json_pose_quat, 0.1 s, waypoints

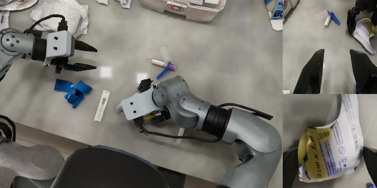R 182 13 12, -21 27 -94, 79 61 0, 77. L 238 167 110, 20 -83 -52, -96 -26 4, 35. Camera 155 4 714, 7 5 -100, 31 -95 -2
{"right": {"position": [0.182, 0.013, 0.012], "rotation": [0.155, -0.434, -0.884, -0.077], "gripper": 0.077}, "left": {"position": [0.238, 0.167, 0.110], "rotation": [0.311, 0.699, -0.523, 0.376], "gripper": 0.035}}

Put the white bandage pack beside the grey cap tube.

{"right": {"position": [0.183, 0.011, 0.019], "rotation": [0.157, -0.436, -0.882, -0.082], "gripper": 0.055}, "left": {"rotation": [0.311, 0.697, -0.526, 0.376]}}
